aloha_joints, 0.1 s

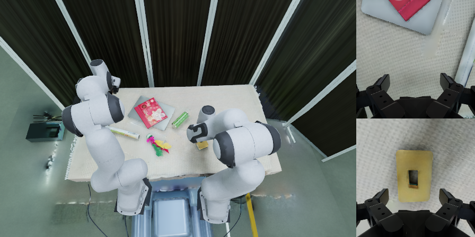R joints 17 -2 0 -161 0 160 122, 360 -145 72, 1 1 -100, -48 88 0, 85. L joints 23 16 -1 -117 0 133 67, 546 473 162, 0 0 -100, -100 -1 0, 85. Camera -190 -17 1230, 50 2 -87, 8 -100 2
[0.401, 0.277, -0.013, -2.046, -0.002, 2.321, 1.161, 1.00, 0.291, -0.031, -0.008, -2.813, -0.001, 2.792, 2.137, 1.00]

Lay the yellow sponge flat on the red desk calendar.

[0.401, 0.277, -0.013, -2.046, -0.002, 2.321, 1.160, 1.00, 0.292, 0.110, -0.008, -2.796, -0.006, 2.909, 2.139, 1.00]
